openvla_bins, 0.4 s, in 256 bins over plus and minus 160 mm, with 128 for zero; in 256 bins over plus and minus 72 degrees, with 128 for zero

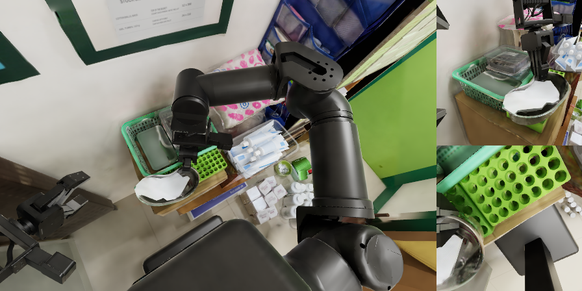R -109 78 675, -18 67 72, 6 73 -68, 9. L -324 100 483, 36 -45 82, -42 70 57, 88. Camera 750, 18 -38 -91

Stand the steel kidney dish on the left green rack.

127 132 134 128 128 128 49 128 128 128 128 128 128 211
